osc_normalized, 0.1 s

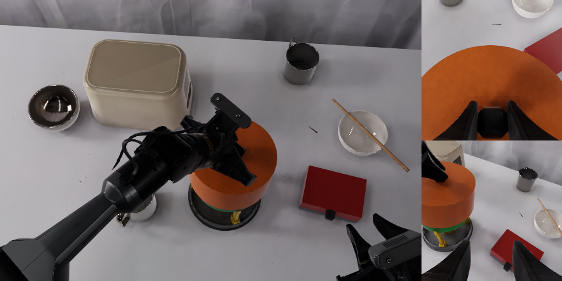R 187 -212 335, 79 33 -52, 42 -91 6, 36. L 352 -15 240, 44 -44 -78, -68 -73 3, 24. Camera 5 6 981, 43 3 -90, 7 -100 0

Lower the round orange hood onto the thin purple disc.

[0.000, 0.000, 0.000, 0.000, 0.000, 0.000, 0.25, 0.002, 0.003, -0.011, 0.000, 0.000, 0.000, 1.00]
